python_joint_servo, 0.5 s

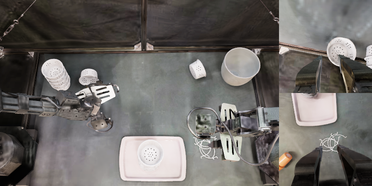R joints -4 -26 44 -1 52 2, 25 -190 157, 3 32 -95, 100 -8 1, 26. L joints 18 10 38 63 49 42, 247 174 67, 68 2 -73, -23 96 -18, 28. Camera -172 11 955, 40 1 -92, 0 -100 -1
right.servo_j([-0.063, -0.447, 0.776, -0.018, 0.902, 0.034])
right.gripper.move(0.026)
left.servo_j([0.306, 0.183, 0.667, 1.097, 0.848, 0.735])
left.gripper.move(0.028)

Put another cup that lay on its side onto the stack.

right.gripper.move(0.028)
left.servo_j([0.431, 0.275, 0.641, 1.213, 0.739, 0.707])
